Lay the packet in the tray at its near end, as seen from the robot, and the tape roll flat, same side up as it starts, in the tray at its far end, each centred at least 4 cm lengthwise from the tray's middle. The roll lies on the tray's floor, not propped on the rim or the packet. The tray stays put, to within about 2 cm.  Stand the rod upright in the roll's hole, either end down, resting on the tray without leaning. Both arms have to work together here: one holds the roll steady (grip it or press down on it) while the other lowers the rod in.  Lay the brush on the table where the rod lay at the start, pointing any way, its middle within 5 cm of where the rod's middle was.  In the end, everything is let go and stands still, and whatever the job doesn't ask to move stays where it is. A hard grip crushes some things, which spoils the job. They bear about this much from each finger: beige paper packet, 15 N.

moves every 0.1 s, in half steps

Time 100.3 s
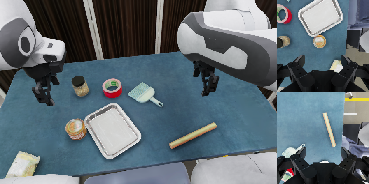C549 R552625365501600499513499401085e564540248 L428623356500600500511500401085e440540237

R495526491502496488471 L482518487497488495500
R489552482503490478471 L462536474491476493500
R481594469506484460473 L434562453486458486500
R476628458508480449489 L415586438481444481500
R472650447509478441500 L404602428475434478500
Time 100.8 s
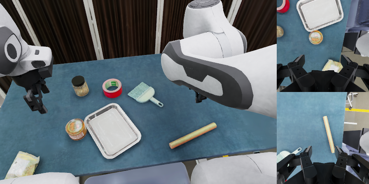C549 R550634363515599502519499402056e562540248 L420628351504600497525496403085e441540237

R472658445510476437500 L400612426473430476500
R472660445510474437500 L400614430473428476500
R472660449508474436500 L401616434473428476500
R469658453505474440500 L400616438473428476500
R465658454503476444500 L400616438473426476500
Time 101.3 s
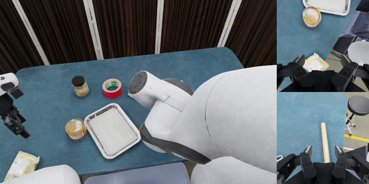C549 R545662352558579519536497407056e552537260 L399648334524596488564475427085e440536249

R464646460499480453500 L400616440471426475500
R457634463495486465500 L398614441471426475500
R457596475490496484500 L395610445471428475500
R460566486488504498500 L393608449471430475500
R472538498489506504500 L404598457473438480500
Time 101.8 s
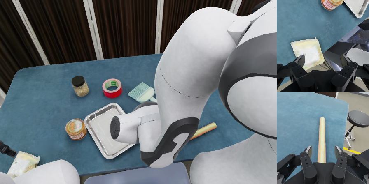C549 R541681346571566525543488410056e545534297 L381666321543590491583456466085e428533270

R489512506 L413590462475448482500
R498500510 L440564480482466487500
R503496509 L464542494489482492500
R503496505 L485522506495492495500
L494510509499494496500
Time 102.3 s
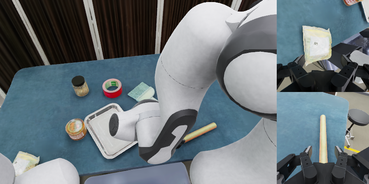C549 R540682347570567524542487410056e547535303 L372675316550586490585450485085e417535285

L500504510
L503504509
L503504505
L502506502
L500506500
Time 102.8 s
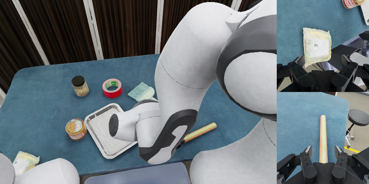C549 R540682347570567524542488410056e547535303 L372675317551586492585449486085e416535286

L498504500
hold
hold
hold
hold
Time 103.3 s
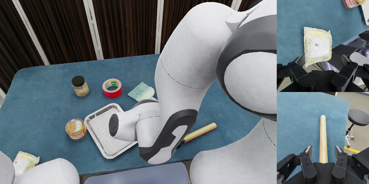C549 R540682347571567524542488410056e547535303 L372676317551585491584448487085e415536287

hold
hold
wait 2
R521520507 L504526501
R542538515 L504554501500500498500
R559554513 L505580497499500496500
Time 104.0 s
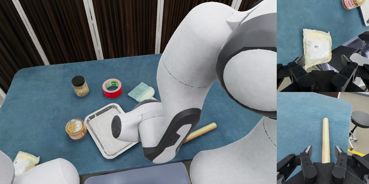C549 R543682351571565529545491411056e547536305 L373678318553585493584447486085e414537289

R562570504492506501500 L501600492
R548572493490508502500 L496594489
R534566489489508504500 L491578491496502499500
R520554489491508503500 L493554493
R513540494494506501500 L497536493499500506500
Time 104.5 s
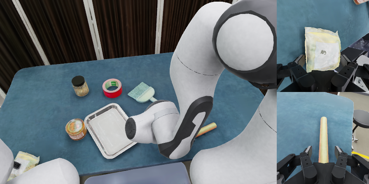C549 R552690351570566527544490411056e552539316 L375691317555583491582444486085e408542301

R505528497494504501500 L503524494500500510500
R498522500496504501500 L509516493502500512500
R496518501 L511514494504498515500
R496516501 L515514492503498517500
R496518499496504501500 L517510493505498519500
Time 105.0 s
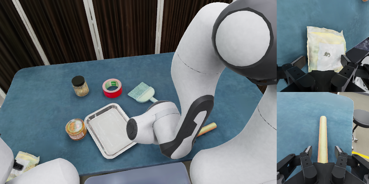C549 R553691351570566527544489411056e553540318 L375694317552585490584447486085e407543302

R496518499496504501500 L519506493505498519500
R496516499 L517502493504498515500
R496514497 L517500493502498510500
R496510497 L517500493503498509500
R498504498 L515500492501498508500
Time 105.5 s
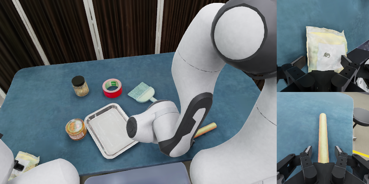C549 R553693351570567523542488410056e554542322 L375695317547588492586452485085e409542300

L515500492501498506500
R500496502 L515500492501498506500
R500494502 L515500492501498506500
R500494502 L515500492
R500494502 L515500492
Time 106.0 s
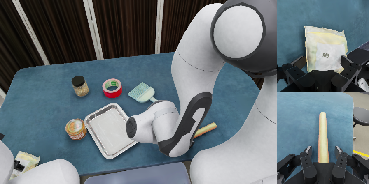C549 R552694351570567523542487410056e554542323 L376695317545589493588455484085e410541299

R502494502 L511498494
R502494502 L504498499
R504494503 L498496502
R504494503 L495496505
R504494503 L495496505
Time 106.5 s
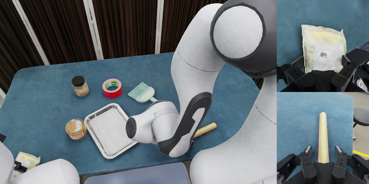C549 R552694351570567524542488410056e554542323 L378696316545589493588455485085e411540298

R504494503 L495496505
R502496500 L495496505
L495496505
R501500494 L495496503
R501502494 L495498503
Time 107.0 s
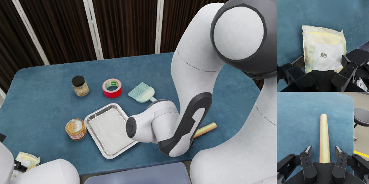C549 R552693352571566525542489410056e554542322 L378695316544589493588455486085e411540298

R501502494 L496498501
R501502494 L496500501
R501502494
hold
hold
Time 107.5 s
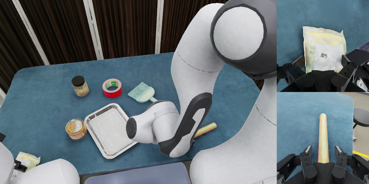C549 R553693351571566524542488410056e554542322 L378695317544589493588455486085e411540298

hold
hold
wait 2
R500498500500500500460 L501502496
R500498500500500500460 L503502496
R502498500500500500460 L503500494498500498487
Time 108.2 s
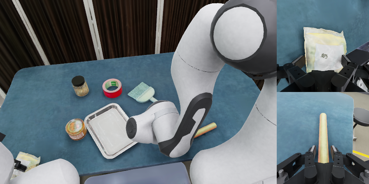C549 R552693351570567524542488410031e554542322 L377695317544589493588455485084e411540298

R502498500500500500462 L503500494498500498487
R502500500500500498476 L503500494498500498489
R502500500500500498476 L503502494
R502500500500500498476 L503502494
L503502494
R500478502 L503502494
R499456504 L503502494
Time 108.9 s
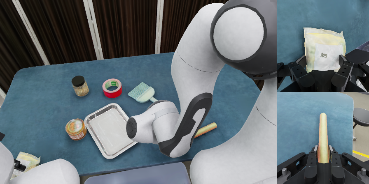C549 R553693351571567524542488410024e553541320 L377694317545589493588455485073e411540298

R493432517 L503494494
R487414532 L503484494
R487410543 L502462500
R493412545 L501440506
R499440530 L500416514
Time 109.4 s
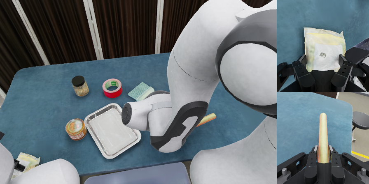C549 R549679357571567524542488410024e549535302 L378692316546588490587453486072e412539296

R504466513 L496396524506498503500
R505490497 L496412526508498503500
R504504488 L496436524510498504500
R500508488496502501490 L499462516508498503500
R499506492 L501480508506498503500
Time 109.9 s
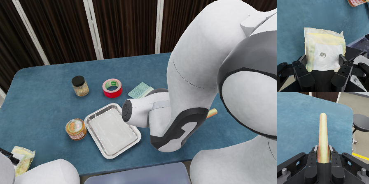C549 R550676358571566526543489410024e547534295 L377681319546588491587453486072e417535287

R497504495 L503486505
L503488505
L503488505
L503488505
L503490505
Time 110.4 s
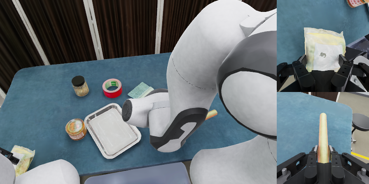C549 R550677358571566525542488410024e547534295 L377680319545589492588454486072e418535286

L502494502
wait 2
L498504500
L496504499
L496504499
L496504499
L496504499
L496504501
L496504501
L496504501
L496504499
L498504500
R493488507492500513490 L527492510498508500500
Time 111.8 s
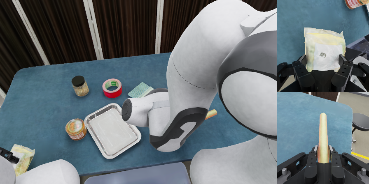C549 R549677358570567524542488410024e547534294 L377679319545589493588455486072e420534283

R483476516485500528490 L555482521498514500500
R476452535479498545490 L601468538500524500500
R479424553481496556490 L640454550502530498500
R479406559482494564490 L667446557504534499500
R473402555481494568490 L680444555504536499500
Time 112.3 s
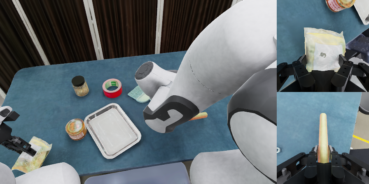C549 R543670364543590506545484412024e549533281 L395676328542589483585455472072e425533280

R467408545479494570490 L680452551504538499500
R459418542475496571490 L681460549505538497500
R457424540469496570490 L678470550505536497500
R455428542467496570490 L680476553503534492500
R455428543464496571490 L680482555503534492500
